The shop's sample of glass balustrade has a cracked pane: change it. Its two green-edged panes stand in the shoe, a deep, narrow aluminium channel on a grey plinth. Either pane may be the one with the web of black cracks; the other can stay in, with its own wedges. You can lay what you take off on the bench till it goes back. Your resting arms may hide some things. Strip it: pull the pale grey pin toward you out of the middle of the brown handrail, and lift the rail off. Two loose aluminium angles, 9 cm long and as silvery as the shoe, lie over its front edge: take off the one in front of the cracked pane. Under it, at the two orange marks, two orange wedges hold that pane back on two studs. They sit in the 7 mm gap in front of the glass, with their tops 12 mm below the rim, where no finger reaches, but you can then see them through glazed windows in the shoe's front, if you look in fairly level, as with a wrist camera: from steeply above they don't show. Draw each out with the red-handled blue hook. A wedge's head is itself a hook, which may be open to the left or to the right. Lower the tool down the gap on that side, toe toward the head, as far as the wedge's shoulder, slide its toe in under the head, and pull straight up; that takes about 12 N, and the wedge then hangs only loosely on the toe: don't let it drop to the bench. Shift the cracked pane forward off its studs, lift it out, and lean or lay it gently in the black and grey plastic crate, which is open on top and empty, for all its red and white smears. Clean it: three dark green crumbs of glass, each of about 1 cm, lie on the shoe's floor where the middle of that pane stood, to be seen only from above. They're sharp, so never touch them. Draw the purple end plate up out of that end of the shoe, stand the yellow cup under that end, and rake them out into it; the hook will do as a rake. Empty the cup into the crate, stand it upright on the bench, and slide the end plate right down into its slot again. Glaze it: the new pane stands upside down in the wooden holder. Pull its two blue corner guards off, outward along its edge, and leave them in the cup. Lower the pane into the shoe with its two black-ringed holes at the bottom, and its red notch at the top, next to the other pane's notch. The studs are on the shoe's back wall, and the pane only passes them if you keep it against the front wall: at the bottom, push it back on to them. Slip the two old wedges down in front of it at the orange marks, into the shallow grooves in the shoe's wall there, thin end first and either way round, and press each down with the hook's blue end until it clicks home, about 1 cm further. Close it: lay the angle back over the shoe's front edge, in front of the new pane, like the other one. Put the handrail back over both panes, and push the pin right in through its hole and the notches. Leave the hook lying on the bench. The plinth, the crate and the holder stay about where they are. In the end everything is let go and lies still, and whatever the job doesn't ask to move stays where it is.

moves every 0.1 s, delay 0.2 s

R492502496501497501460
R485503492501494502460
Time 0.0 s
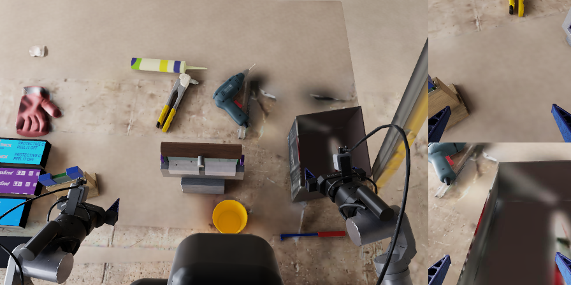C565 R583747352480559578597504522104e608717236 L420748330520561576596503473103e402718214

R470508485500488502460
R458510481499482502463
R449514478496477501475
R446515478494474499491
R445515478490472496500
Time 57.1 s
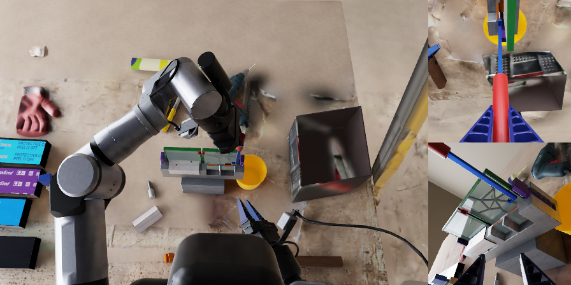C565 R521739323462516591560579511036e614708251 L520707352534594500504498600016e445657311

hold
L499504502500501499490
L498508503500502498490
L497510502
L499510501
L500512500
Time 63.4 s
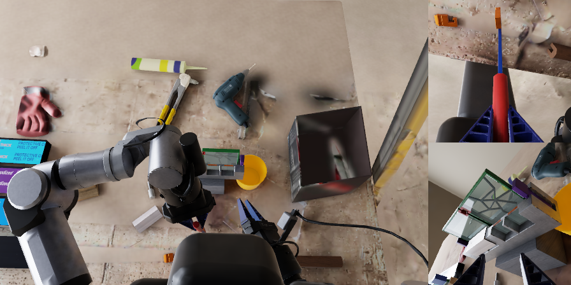C565 R521739323462516591560579512036e614708251 L491726297514595471597493524016e419668307

L485514476498516504490e504498501
L489515477498515504490e508497503
L492515479498514504490
L502516487499509502490
L510517495499504501490
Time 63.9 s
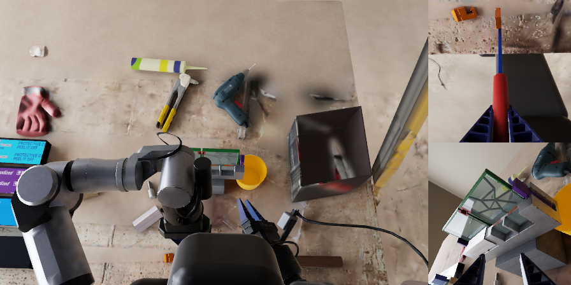C565 R521739323462516591560579512036e614708251 L486734285499594465600499495016e423670308

L515517498
L515516499e515503504
L516514499e516501504
L517512500
L519510499
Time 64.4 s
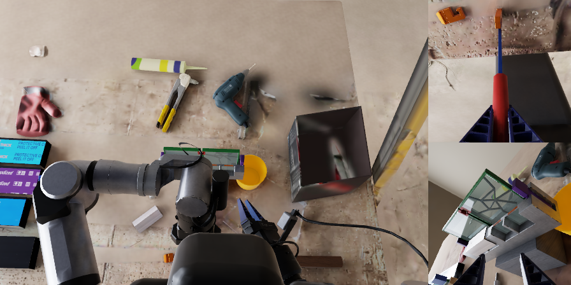C565 R521739323462516591560579512036e614708251 L493741284498593464600500492016e431673311

L519509499
L518503502
L518497504
L512485510
L507476514
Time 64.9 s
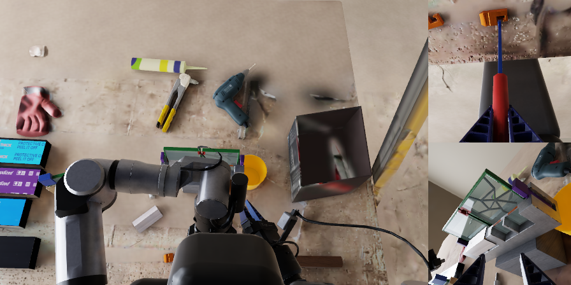C565 R521739323462516591560579512036e614708251 L503744284498593464600500492016e440674312

L506478514
L505482511
L503490506
L501497502e500493500
Le499495500
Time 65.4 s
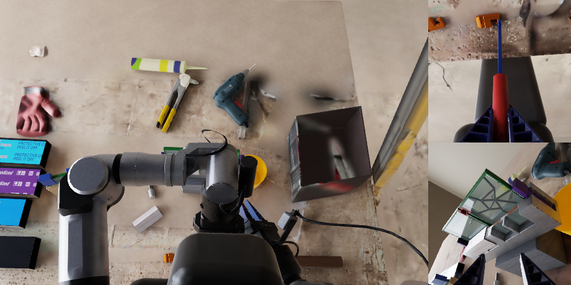C565 R521739323462516591560579512036e614708251 L505734290498594465600500493016e443670312

hold
hold
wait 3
R499498502501495497500 L499498503500494500490
R498496504502490494500 L499496506501488499490
R497489510505483489500 L496490515501479499490
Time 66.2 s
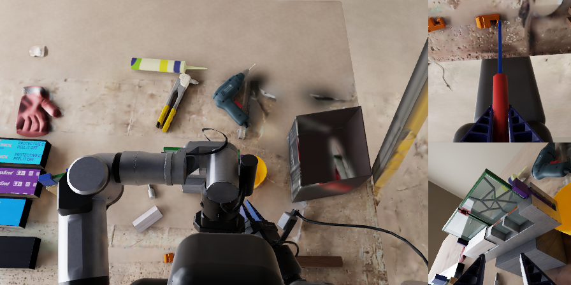C565 R521739323460516590562578514036e616704253 L505734290499593465600500496016e441668312

R494484513507477485500 L494485522500472498490
R495481518508475482500 L492481530500469498490
R495482519508475481500 L491479532501468498490
R496481520509475480500 L490476536501467498490
R496481520508476480500 L488475536501467498490
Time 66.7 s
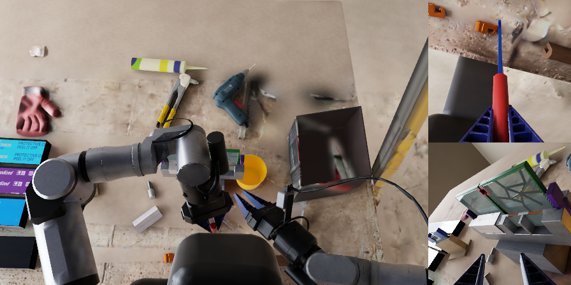C565 R518733329431523569567556548036e621681261 L501726303518594471589497546016e426663309

R497482521508478481500 L489474538501467499490
R496484519507479481500 L489473538501468499490
R497486520507479480500 L490474538501467499490
R497486521507477479500 L490475536501467499490e487493491
R496487524507477478500 L492480530500472500490e492496494
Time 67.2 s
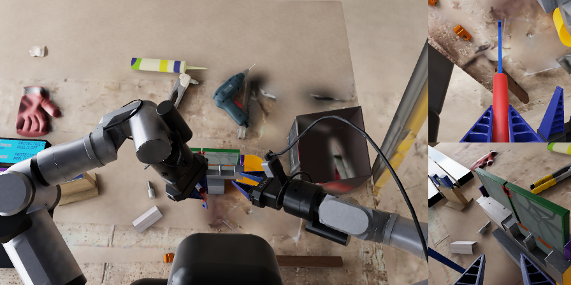C565 R515725338420547537551522583036e615662275 L494711324534594490539496592016e413656302

R496488524506477477500 L494484523500477500490
R495491526505478477500 L496489515500483500490
R494493529504478477500 L498493509500489500490
R493500527502482480500e450490540 L499498504500495500490
R491506526500486483500e448494535 L499499502
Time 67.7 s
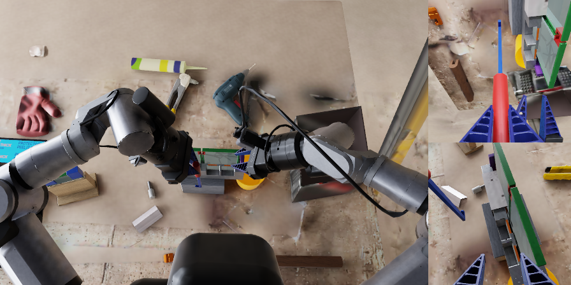C565 R514723348435575511518501598036e601654290 L492705333535594501507496600016e410653299

R493512516499491489500
R492511510499496495500
R497508503
R498504500
hold
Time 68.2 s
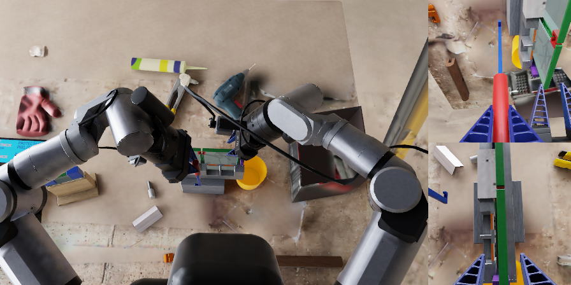C565 R510726356447585502503500600036e584654302 L492705333535593502506496600016e410652299

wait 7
R494509500
R489517501
R488519500
R490516501
R494509500500501500464
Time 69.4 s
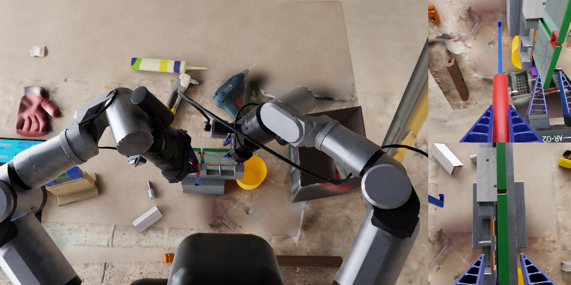C565 R506733356448585502503500600036e581656304 L492705333535593502506496600016e410652299

R498502500500501500464
R500499500500500500480
R500499500500500501492
R500499500500500501491
R500499500500500500491
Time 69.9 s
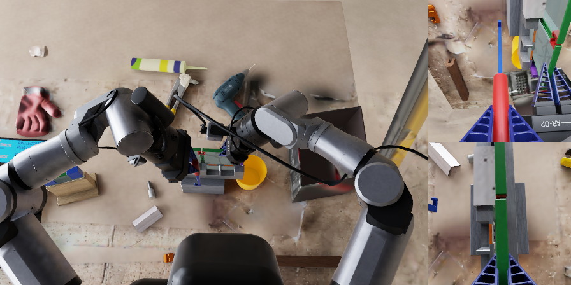C565 R505735356448585502503500600010e580657305 L492705333535594502506496600016e410652299

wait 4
R499499498
R499499495
R500500494
R500500494
R500500496
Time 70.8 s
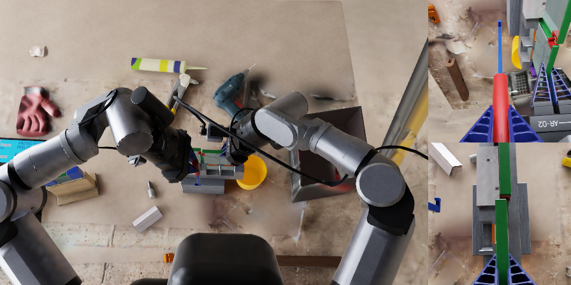C565 R505735354448585502503500600010e581657305 L492705333535594502506496600016e410652299

R500500498
R500500498
R500500498
R500500498
R500500498
R500500498
R500500498
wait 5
R500496499500500500506
R500491499
R499486499
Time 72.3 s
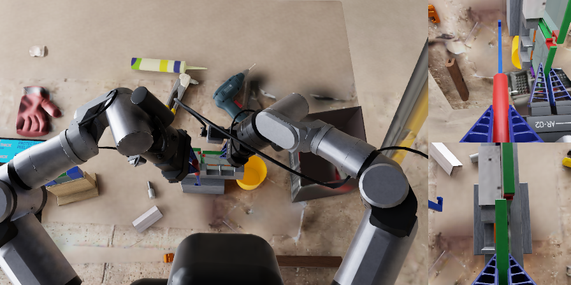C565 R506734354448585503504499600010e582656304 L492705333535594502506496600016e410652299

R498483500
R497481501
R497481502
R497487503
R498493503
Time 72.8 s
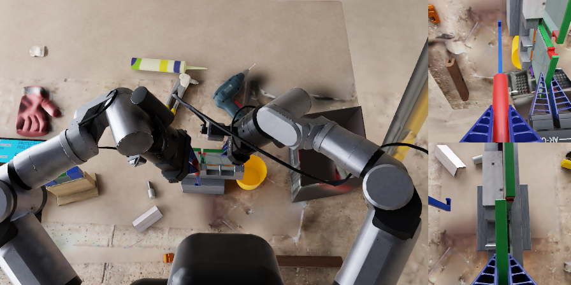C565 R506727353448586502503500600011e582653303 L492705333535594502506496600016e410652299

R498496502
R498497502
R498497502
R498497502
R498497502
R498497502
R498497502
R499498502
R499498501
hold
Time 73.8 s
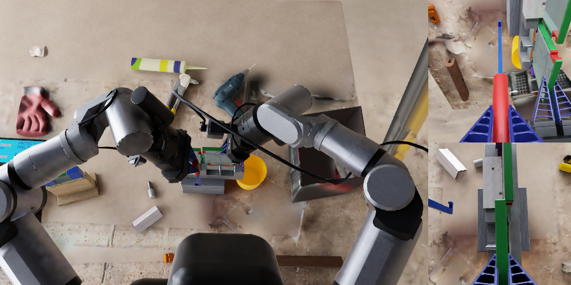C565 R506726354448585502503500600010e581652303 L492705333535594502506496600016e410652299

hold
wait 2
R500489501500500500490
R500477501
R499465494
R499460487500500501491
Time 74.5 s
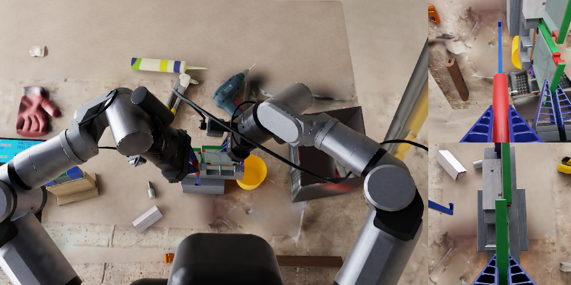C565 R505720354448585502504500600010e585650300 L492705333535594502506496600016e410652299

R516467484501501506491
R535476489503503511491
R555490496503503511491
R561497498503502511491
R567502501503503507491
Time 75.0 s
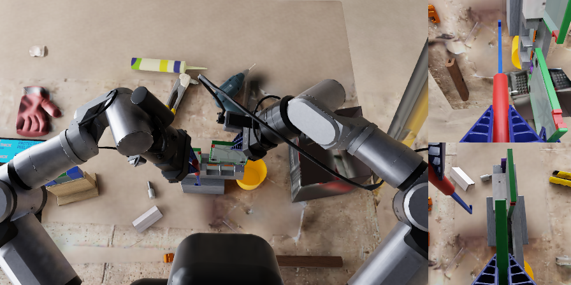C565 R518706348437577506506497600010e596647291 L492705333535594502506496600016e410652299

R566504500503501504491
R565506499504499498491
R568509500504500493491
R566514499504497489491
R567520498504496486491
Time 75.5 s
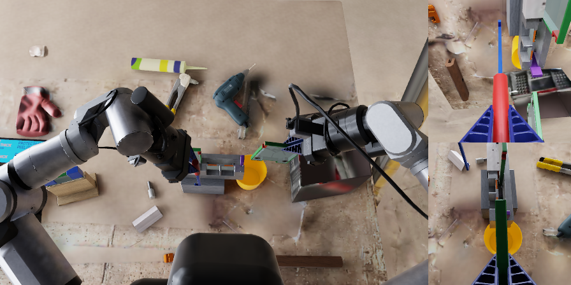C565 R555708348436576511504489599010e612651277 L492705333535594502506496600016e410652299

R563528498504495486491
R560534499504495487491
R551545500503495492491
R544552502504496497491
R533559502503497502491
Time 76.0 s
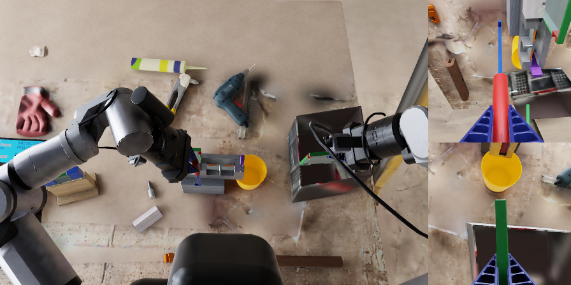C565 R582722349451586513490480598010e615654274 L492705333535594502506496600016e410652299

R524562503502498505491
R515556494502499504491
R511546486503501503491
R505535482503500502491
R504529483503500500491
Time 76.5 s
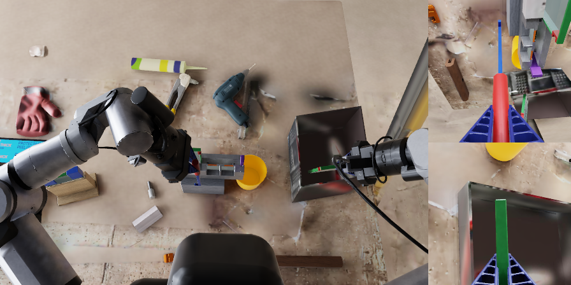C565 R592750348445582517488472595010e616665275 L492705333535594502506496600016e410652299

R502520490
R501514494
R500507498500500500517
R501504498500500500517
R501503498500500500512
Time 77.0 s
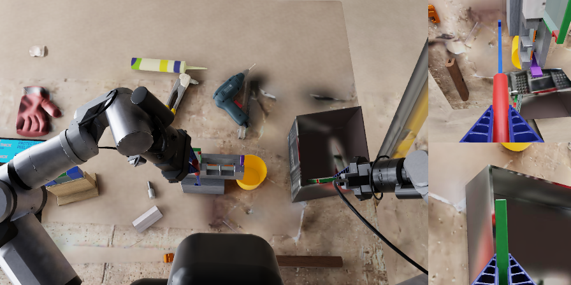C565 R593758345444581519488469594013e618667272 L492705333535594502506496600016e410652299

R502503497
R502503497
R502503497
R502503497
R502503497
R502503497
R501502498
R501502498
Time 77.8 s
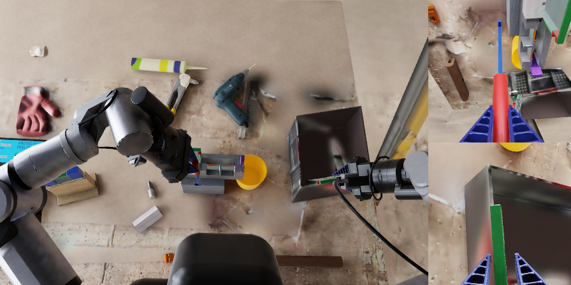C565 R593759345444580520488469594025e619667271 L492705333535594502506496600016e410652299

R501502498
R501501499
hold
R501501499
R501501499
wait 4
R506492497
R512483495
R507471497506507504505
R498463499511515509505
R478466497510521513500
R461469499509524515500
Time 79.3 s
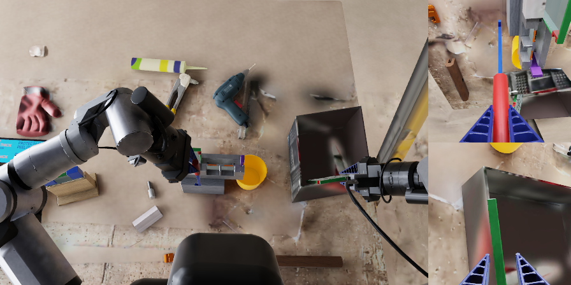C565 R597748343442575533501461592030e621661263 L492705333535594502506496600016e410652299

R446473499505525517500
R442476500502525517500
R438481501497523516500
R439486501494522514500
R440487505493521513500
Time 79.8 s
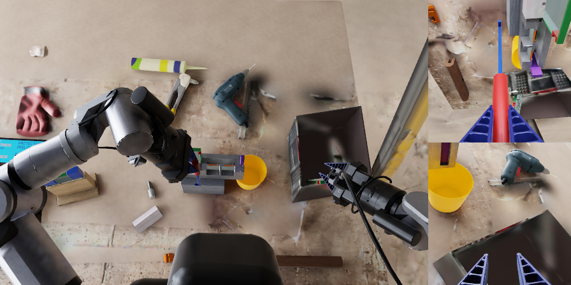C565 R573734345449556565556463575030e622652251 L492705333535594502506496600016e410652299

R440491504490519513500
R443494504487519512500
R446496505485520511500
R448498505483521508500
R451500506482522506500e464531571
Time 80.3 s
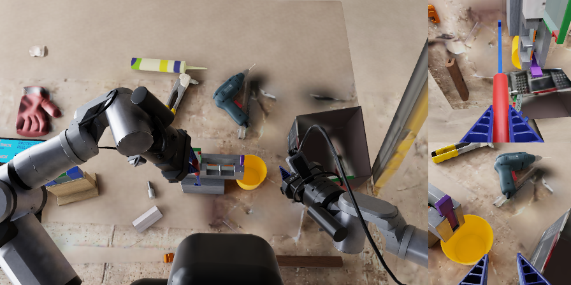C565 R546732348466562571588493548030e617659267 L492705333535594502506496600016e410652299

R458501507481522502500e452527569
R463504506479522501500
R472504508482519497500
R480506508485517494500
R489508507489512495500
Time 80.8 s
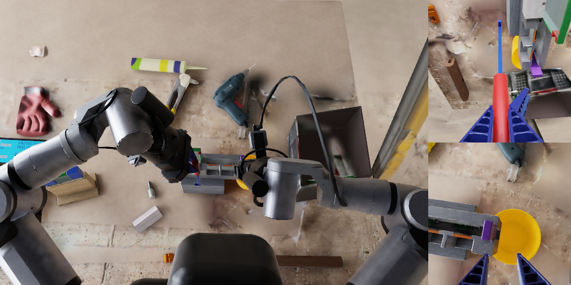C565 R526735349491585552599505509030e596668298 L492705333535594502506496600016e410652299

R494508506493507497500
R500506503497503498500
R499502500
hold
hold
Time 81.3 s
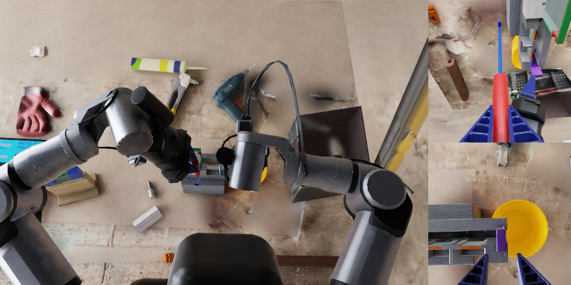C565 R522738352501591542600500497030e582670306 L492705333535594502506496600016e410652299

hold
R500508504
R499516509
R500520508
R500518507
R500510504500501500471
R500504501500501500471
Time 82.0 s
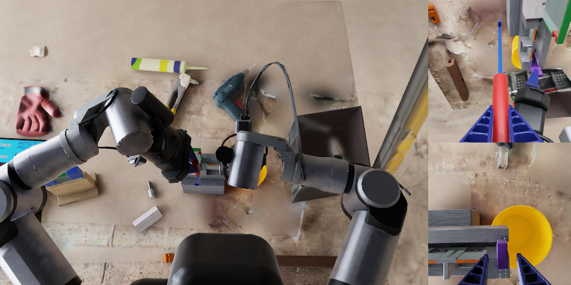C565 R522744355502590543600500497030e581672306 L492705333535594502506496600016e410652299

R500501500500500500485
R500501499500500500492
R500501499500500500492
R500501499499500500492
hold
hold
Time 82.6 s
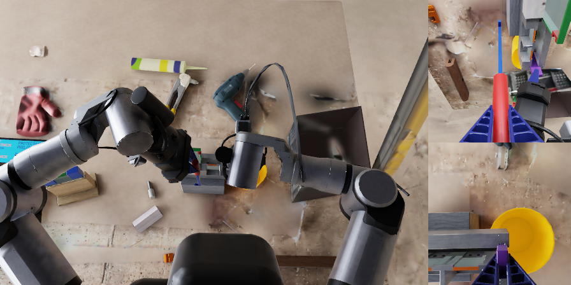C565 R522745356502590543600499497010e581673306 L492705333535594502506496600016e410652299

hold
hold
R500495499 L505498506500499501490
R499489499 L509496512499499501490
R500484500 L514493525499501499490
R500483500 L516491537500503497490
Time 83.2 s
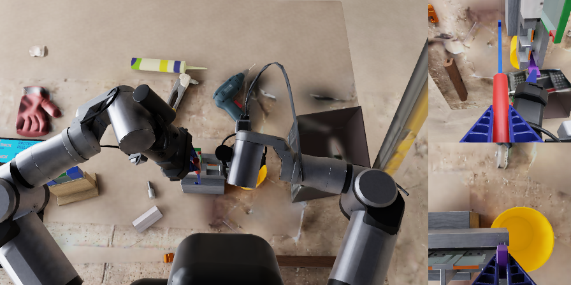C565 R522743355502591542600499497010e580671306 L494704337535594501506497600016e415653302

R500476500 L515495538
R500471500 L512500535501498500490
R500468501 L507507522
R500468501 L504510509500498502490
R511476499499494502491 L502507503
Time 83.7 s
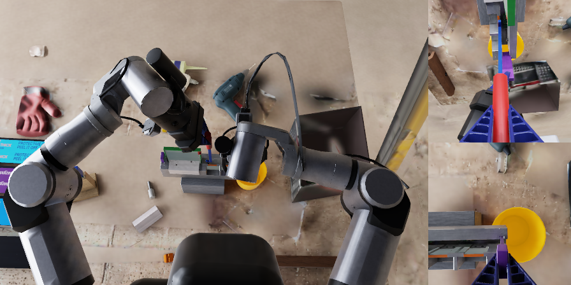C565 R522732355502591542600499497010e582667305 L500703352537593502507495600016e426654307

R522485497497487502491 L501502500
R537498496498483502491 L500500500
R544505495499479503491
R543507494501483501491
R533505496504487500491
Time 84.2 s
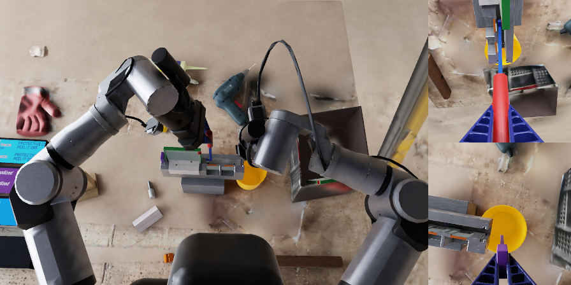C565 R536726353489592537597502524010e594663298 L500705353535594502506496600016e428654307

R520504496504490499491
R513503497502494499492
R505501499502496500491
R502500500
hold
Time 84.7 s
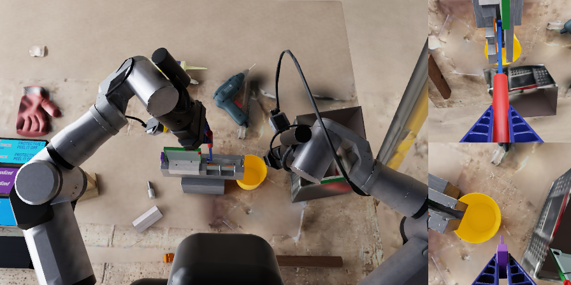C565 R547729352484591539592500539010e607664288 L500705353535594502506496600016e428654307

R500498501
R500498501
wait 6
L501507500
L502515500500501500490
L501523499
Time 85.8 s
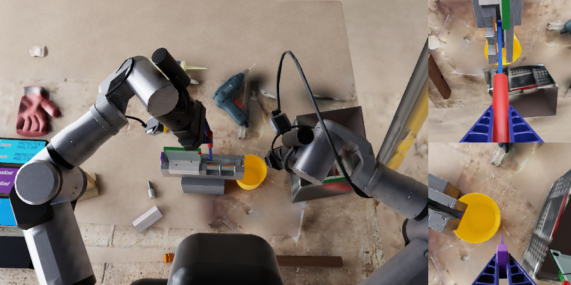C565 R547728352484590539592500539010e607664287 L501706353535594502506495600016e427655308

L501527499
L500528499
L500528499
L500521498501501500490
L500516496
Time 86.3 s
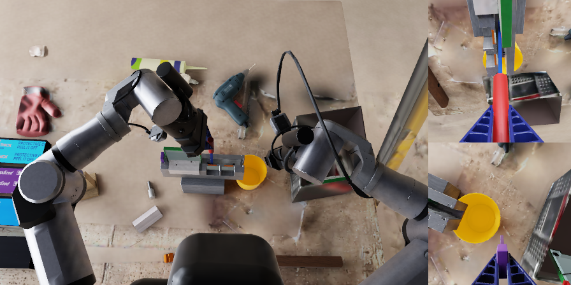C565 R547728352484590539592500539010e607664287 L501719353535594502507495600016e425660308

L501510496503500500490
L500509496504500500490
L504504496
L508502498
L513500499
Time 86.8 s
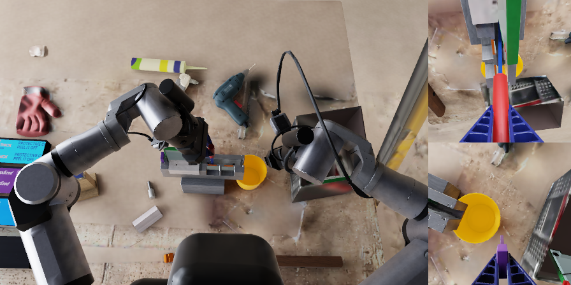C565 R547728352484590539592500539010e607664287 L501724352535593506507491599016e423662308

L513500499
L513500499
L514500500e511505504
L514500500e512506504
L514499498
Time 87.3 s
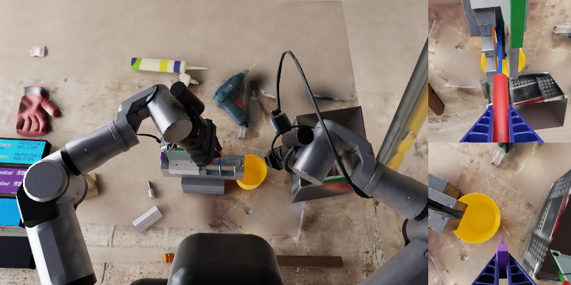C565 R547728352484590539592500539010e607664287 L508724352535593507507490599016e427663309

L513500499
L514499499
L513499499
L513500500
L514500500
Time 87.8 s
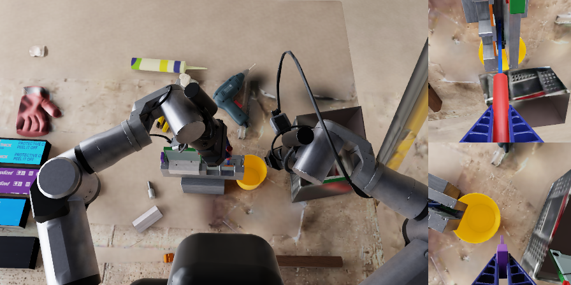C565 R547728352484590539592500539010e607664287 L515724351535593506507491599016e434664311

L514500499
L514499499
L513500500
L513500500
L513500500
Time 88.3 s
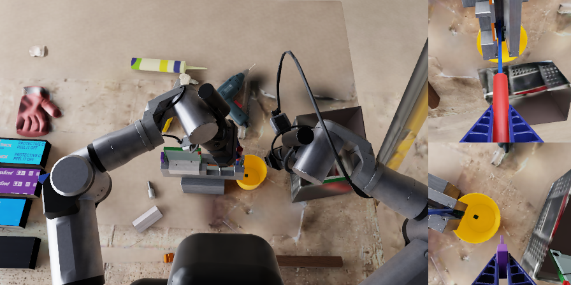C565 R547728352484590539592500539010e607664287 L521724351535593506507491599016e439664312

L511499499
L509499500
L505500500
L502500500
hold
